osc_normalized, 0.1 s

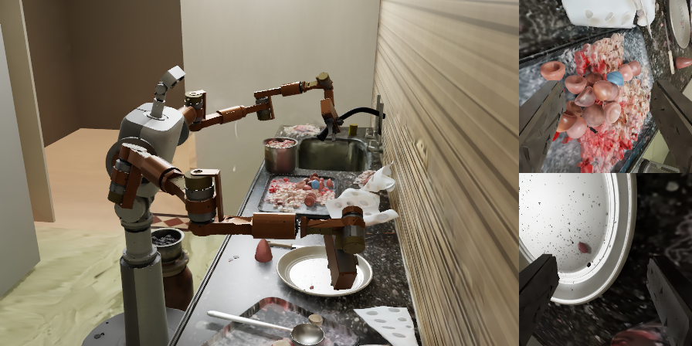R 607 -537 108, -10 51 -85, 18 -83 -52, 42. L 628 442 212, 7 -79 -61, -33 -59 73, 38. Camera 539 -1711 817, -10 93 -34, 99 11 0

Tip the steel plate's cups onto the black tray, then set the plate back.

done
